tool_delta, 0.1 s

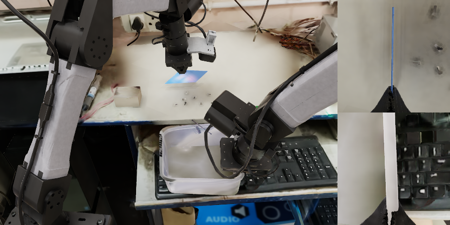R 112 576 439, -8 92 38, 99 10 -5, 3. L -3 487 710, 8 97 23, -2 24 -97, 1. Camera 556, -6 67 74, 100 8 0

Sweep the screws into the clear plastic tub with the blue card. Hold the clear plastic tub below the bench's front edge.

R512486506503506499497 L500502499499500502499
